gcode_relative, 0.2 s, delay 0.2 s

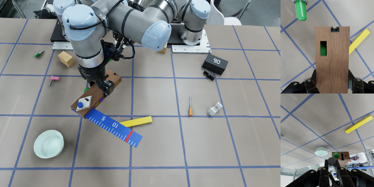R 375 -58 282, 59 -40 -70, 56 83 1, 18. L 543 -127 231, 2 -1 -100, 58 81 0, 63. Camera 891 -2 803, -51 5 -86, 1 100 5

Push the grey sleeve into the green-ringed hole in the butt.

T1 G91 G1 X-0.3 Y-0.5 Z0.5 A0.0 B0.0 C0.0 S0.0
T2 G91 G1 X0.0 Y0.0 Z0.0 A0.0 B0.0 C0.0 S22.9
